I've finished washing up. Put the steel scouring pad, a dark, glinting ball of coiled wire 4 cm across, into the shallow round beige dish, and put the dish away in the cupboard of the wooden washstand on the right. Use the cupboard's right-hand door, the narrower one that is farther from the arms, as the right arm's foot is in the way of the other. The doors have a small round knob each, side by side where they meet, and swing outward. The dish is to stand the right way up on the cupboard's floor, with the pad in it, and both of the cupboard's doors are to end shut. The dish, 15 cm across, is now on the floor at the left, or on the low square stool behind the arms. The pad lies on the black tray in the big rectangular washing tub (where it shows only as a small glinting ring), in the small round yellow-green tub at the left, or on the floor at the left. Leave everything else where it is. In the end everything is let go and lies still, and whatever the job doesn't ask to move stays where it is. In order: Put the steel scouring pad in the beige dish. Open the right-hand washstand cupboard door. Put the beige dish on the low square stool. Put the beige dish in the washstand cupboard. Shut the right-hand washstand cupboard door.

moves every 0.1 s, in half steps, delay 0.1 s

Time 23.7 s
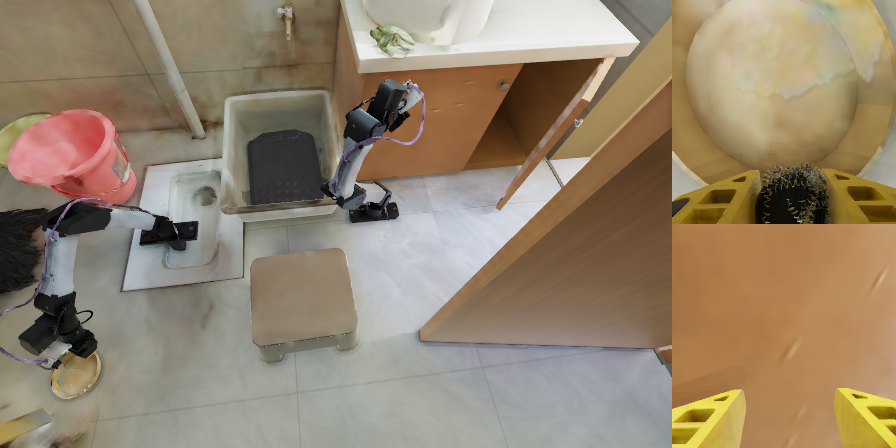C561 R547674455539537584566552446046 L302786293485592463408500538032

R486502488 L486432461478500509500
R487502490 L486432463478500509500
R493502493 L486432463480500509500
L487436468480500509500
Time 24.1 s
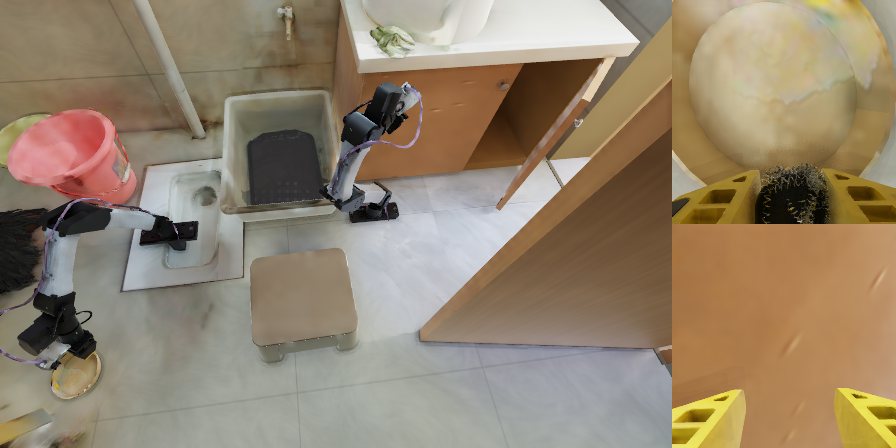C561 R546674454540535585567552447046 L302785293484591462407500538032

L492446476485500508500
L496460489489500504500
L497470495493500503500
L498484498
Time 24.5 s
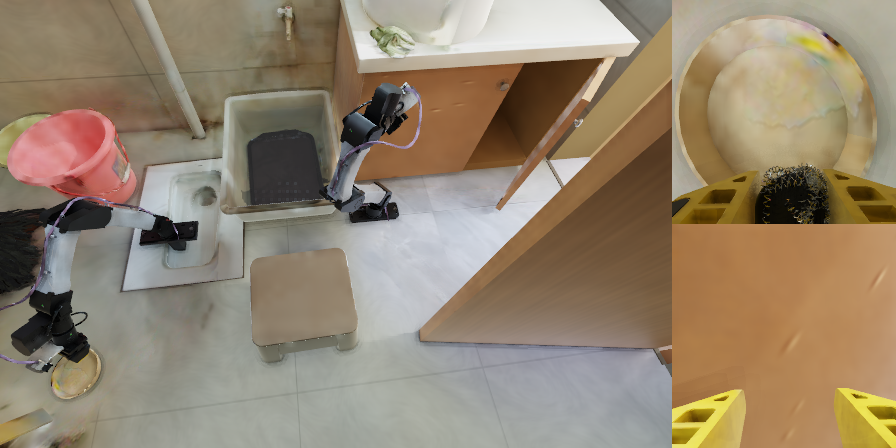C561 R546674453540535585568551447046 L300780289482588456407500538032

L498496500
hold
hold
L493524481
L486544461
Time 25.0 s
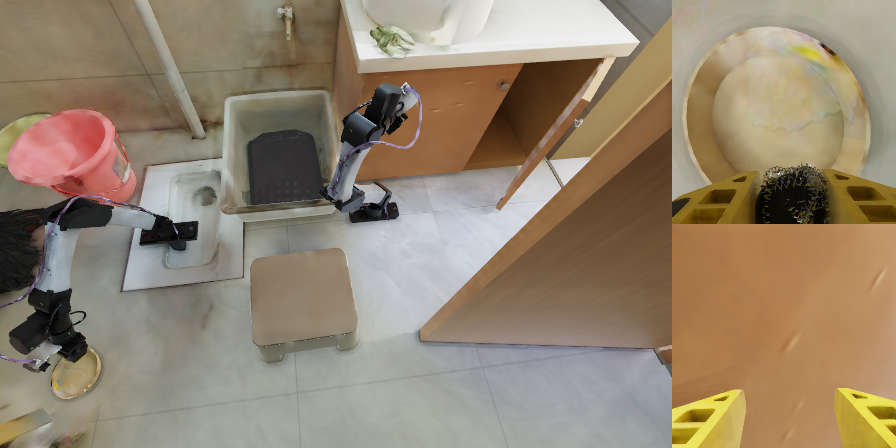C561 R546674453540535585568551447046 L300777288481587455407500538031

L481562451
L486586459507500497500
L492596476509500495500
L496584487509500497500
